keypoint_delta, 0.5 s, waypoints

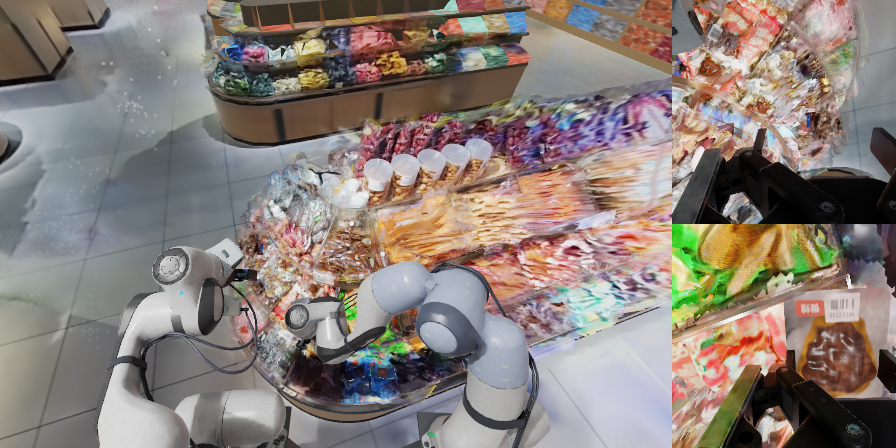R -84 1122 414, 6 97 23, -48 23 -85, 67. L -293 771 450, 3 89 45, -100 3 1, 88. Camera 1214, 0 76 65, 100 0 0

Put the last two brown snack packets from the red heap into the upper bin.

R495460498
